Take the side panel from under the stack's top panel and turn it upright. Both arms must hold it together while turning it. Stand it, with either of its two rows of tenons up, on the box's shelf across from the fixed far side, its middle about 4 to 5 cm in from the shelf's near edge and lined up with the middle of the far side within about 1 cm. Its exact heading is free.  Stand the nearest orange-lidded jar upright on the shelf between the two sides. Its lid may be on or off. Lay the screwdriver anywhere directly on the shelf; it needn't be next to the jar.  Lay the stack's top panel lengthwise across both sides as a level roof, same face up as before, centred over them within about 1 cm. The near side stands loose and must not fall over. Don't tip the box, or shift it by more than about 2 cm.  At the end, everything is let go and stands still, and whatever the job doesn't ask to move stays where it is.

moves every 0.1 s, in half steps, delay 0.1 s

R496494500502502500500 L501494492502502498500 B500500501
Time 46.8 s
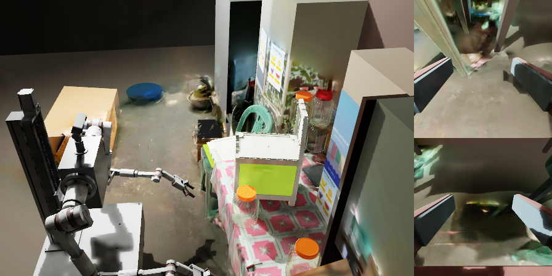C534 R521932543574567508511499401078e375891523 L484945735573568506509499400078e337894729 E500523

R496486504508502499500 L499488488506504499500
R490474503514504497500 L503474468512508497500
R482466500518508498500 L504462454516510496500
R476452498524512496500 L506446432523514492500
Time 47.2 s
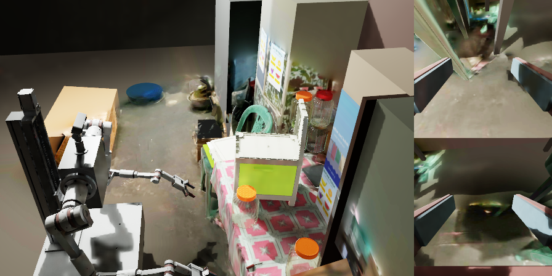C534 R519928544575565510509506401078e373892523 L485941731575565507504507400078e336894726 E500523

R470444495528514497500 L508436418529518491500
R465434493535516495500 L507430408531520491500
R461426492539516494500 L509426406531522489500
R456426494541518494500 L509426406531522489500
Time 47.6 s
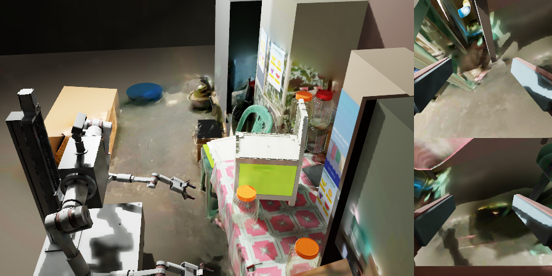C534 R513915541579560516499527404078e365893523 L487926713581557510492529405078e336894718 E500523

R456428494541518494500 L509428406531522491500
R457442504541514496500 L509430406531522489500e522502500
R461456510542512498500 L507432406533520489500e528502507
R466476523544510500500 L499448403535520489500
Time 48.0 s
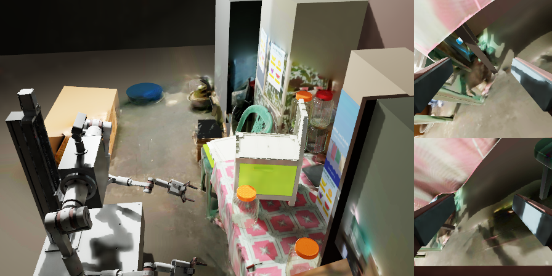C534 R504902540583551523490554417078e355893527 L489911693587548509480552417078e338895714 E500523

R467492533544506502500 L495462401533522487500
R468514545544502502494 L483490398533520489500
R473528552544500502494 L476508397535518489500
R472540562544498506492 L468524393535520489493e508502505
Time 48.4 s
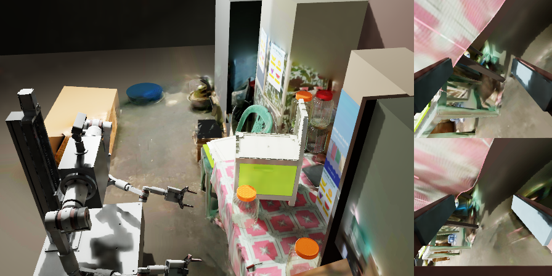C534 R497901548584542535487578438075e347893533 L488904672593537507475574438078e341895712 E500523

R474544564544498506495 L466536392535520487492e513502507
R476544566546498504494 L466538394538518485490
R476544566546496504500 L464540396537518487495
R478540558540496504495 L466536396535518489494
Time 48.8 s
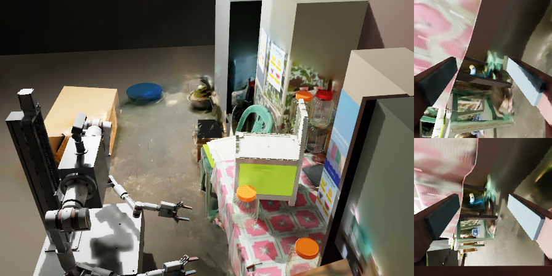C534 R492911562581531549485593466067e340892540 L480911648596526502476590465068e342894710 E500523

R481534550536498503500 L467534402533516489500
R486524541530498503500 L473528419527514490495
R489518535524498502500 L478524436523512492500e497496466
R494510524516500502500 L486516458515506493500e487496467
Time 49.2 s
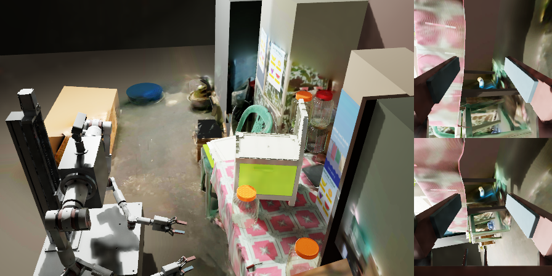C534 R488918571579521557483598487064e339891545 L474917627598519494481598489063e346894704 E500523

R497506516512500501500 L490514477508502499500
R499500508506500501500 L497508494
R502496504e501502494
R502492502e501502494 L501500506
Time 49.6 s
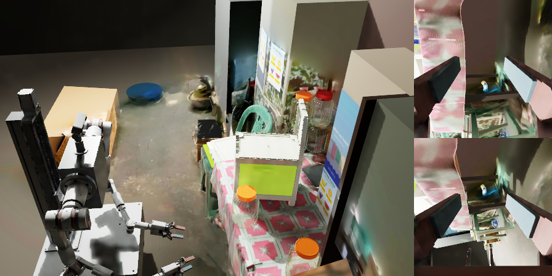C534 R487921573579519558481598493064e339891548 L472919621598517493482598495062e345893700 E500523

R502494502 L501500506
R502494502 L499502508
R504494502 L499502506
R504494502 L501502506
R502494502 L501502506
R502494502 L499500506
R502494502 L499500506
R502494502 L500502504
R502494500 L502502504
L500502504
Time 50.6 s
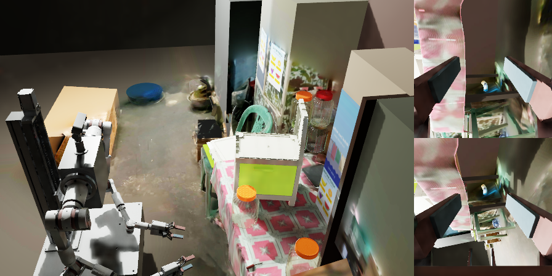C534 R487920574579519558482598494064e338891547 L472919621598517493482598495062e345893700 E500523

L500500504
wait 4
R500486502e502486500 L500486500e502486502
R500472500e502472500 L500472500e502472502
R500464500e502464500 L500464500e500464500
R500464500e502464500 L500464500e498464500
